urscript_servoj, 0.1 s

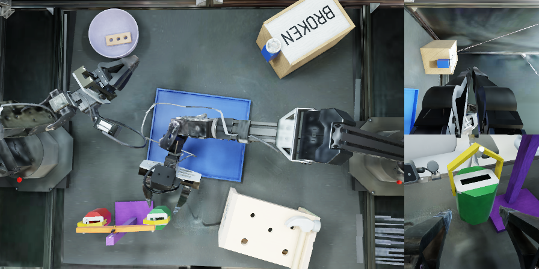R joints -8 53 -25 78 76 -116, -132 115 63, -93 23 -30, 24 97 -1, 59. L joints 31 -17 70 -2 -54 91, 196 157 220, 52 -85 0, 1 0 100, 0. Camera 0 -8 853, 7 3 -100, 1 -100 -3
servoj([-0.1331, 0.9287, -0.4286, 1.3587, 1.3190, -2.0322]) # right
rq_move(3) # right
servoj([0.5367, -0.2909, 1.2269, -0.0304, -0.9464, 1.5892]) # left
rq_move(255) # left

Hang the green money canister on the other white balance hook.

servoj([-0.1948, 0.8739, -0.3759, 1.3327, 1.3680, -2.0579]) # right
rq_move(0) # right
